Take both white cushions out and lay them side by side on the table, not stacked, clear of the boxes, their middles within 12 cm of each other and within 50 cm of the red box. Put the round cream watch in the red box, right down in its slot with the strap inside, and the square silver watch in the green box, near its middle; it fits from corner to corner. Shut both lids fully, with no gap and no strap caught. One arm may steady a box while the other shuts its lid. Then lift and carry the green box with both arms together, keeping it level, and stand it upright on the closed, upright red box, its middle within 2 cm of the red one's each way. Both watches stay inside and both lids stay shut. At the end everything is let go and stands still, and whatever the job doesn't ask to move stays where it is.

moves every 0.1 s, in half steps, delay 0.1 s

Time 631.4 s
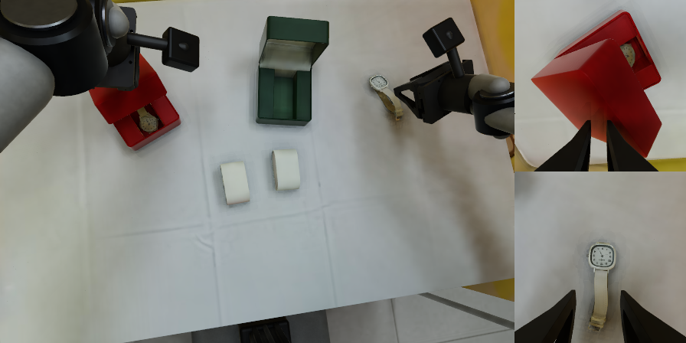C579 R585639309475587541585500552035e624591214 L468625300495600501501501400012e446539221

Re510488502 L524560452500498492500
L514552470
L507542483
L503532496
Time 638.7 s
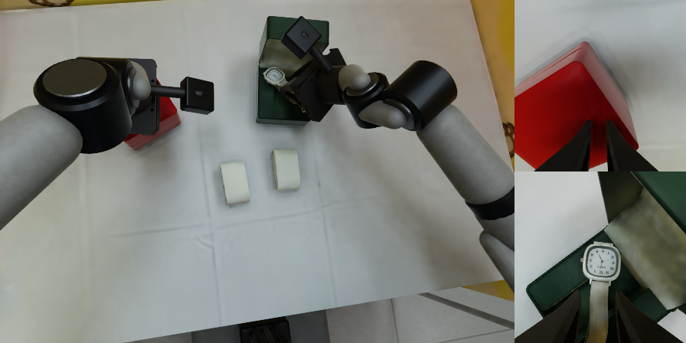C579 R531643308455583531562505578027e605591231 L473636291500600500502500400012e444543218

R504472499
R506468499
R508452500
R510440500
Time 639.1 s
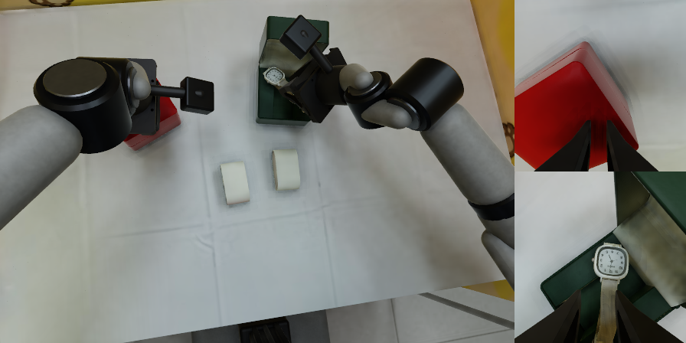C579 R531638306454584529561506579027e606591231 L473636291500600500502500400012e444543218

R507440493
R510450490
R509472494
R510492500
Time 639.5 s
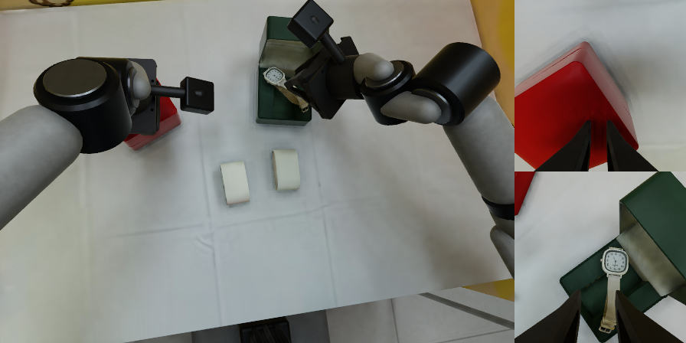C579 R530628305453583529561506579027e606590232 L473636291500600500502500400012e444543218

R510502502
R512502502
R510500502
R510500502
R508500502
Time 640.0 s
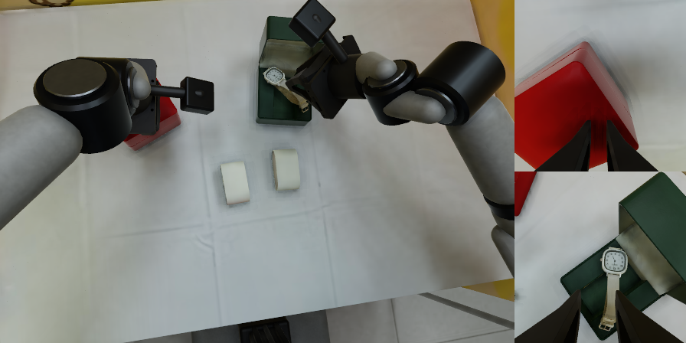C579 R531627305454583530562506579027e606590232 L473636291500600500502500400012e444543218

R506500501
hold
hold
hold
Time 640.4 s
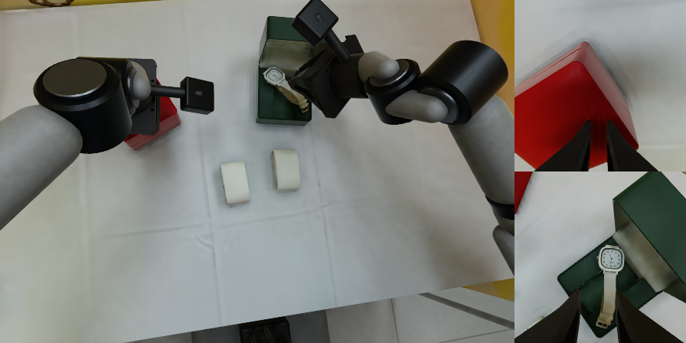C579 R532627305454584530562506578027e607589232 L473636291500600500502501400012e444543218

hold
R498478502497490493485
R498456502494478489485
R498432528493462482492
R507430548491454476500
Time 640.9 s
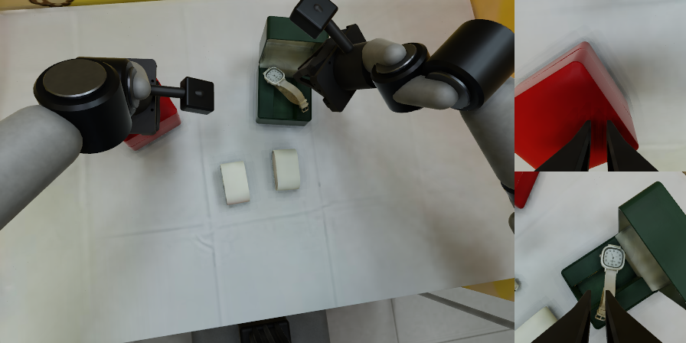C579 R531622305456587522554506584011e608581238 L473636291500600500502501400012e444543218

R520444584496454471500
R524454605502454472500
R513482600502452472500
R495502587502448472500
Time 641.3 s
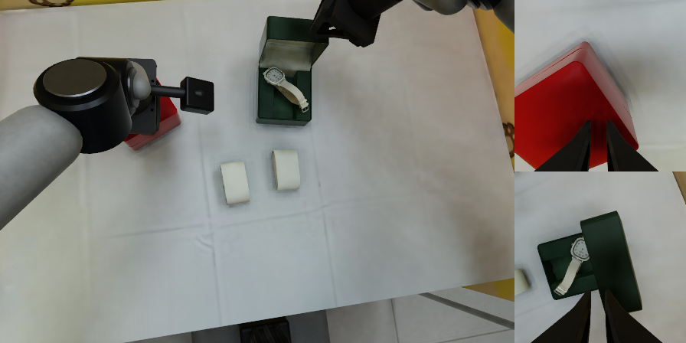C579 R536615321469595505526503597011e602551252 L473636291500600500502501400012e444543218

R476530560501456476500
R466550540500466482500
R467542489498480491500
R478522449498492498500
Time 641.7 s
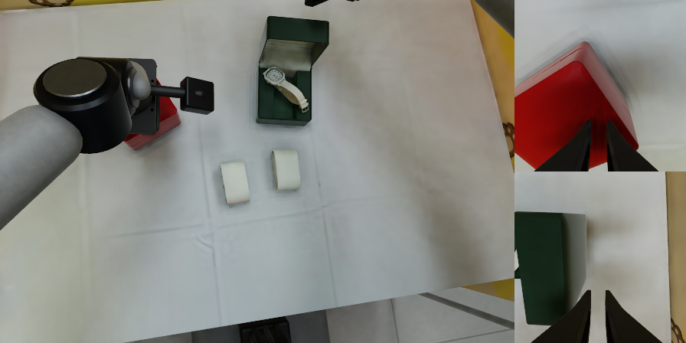C579 R535620333482598500500500600011e586545257 L473636291500600500502501400012e444543218

R494512427
R512510427
R513518423
R510526420
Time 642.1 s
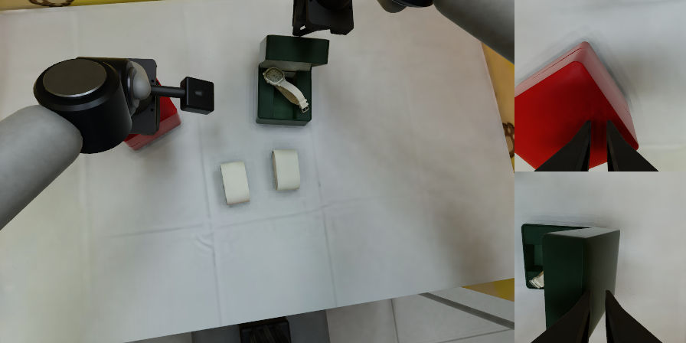C579 R531621320482598501497499600011e593546255 L473636291500600500502501400012e444543218

R507542422
R507552426
R507560436
R505564444
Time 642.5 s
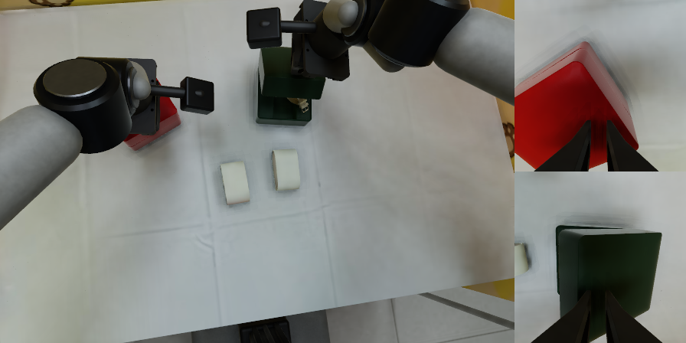C579 R531627307483598501498498600011e600550253 L473636291500600500502501400012e444543218

R505556462
R505546475
R503538484
R503538486
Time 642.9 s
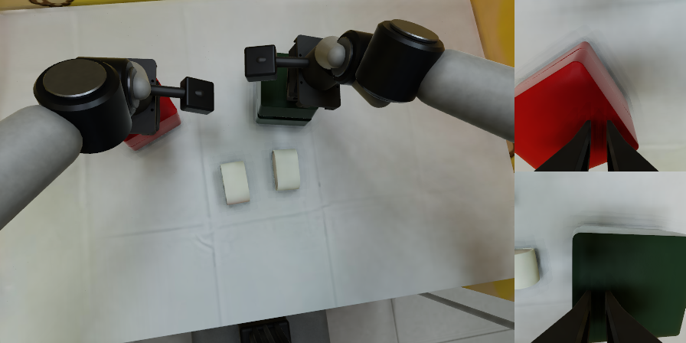C579 R532636300482598500498500600011e602555251 L473636291500600500502501400012e444543218

R502528488
R501516494
R501490496500498502500 L515496509495486497500
R503466496499498506500 L531490518489472492500
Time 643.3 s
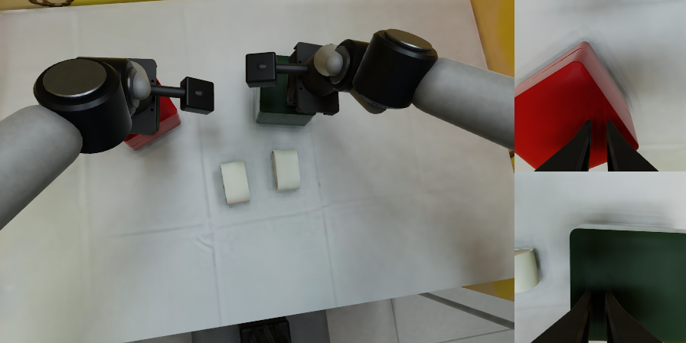C579 R532638299483599500499500600011e604556250 L473636291500600500504500400012e444543219

R535466509499500524540 L561488531485460485500
R568474528500504541540 L577494534479452482500
R607498536497508544540 L585502533480448478500
R612522520495508546525 L590510530482448476500
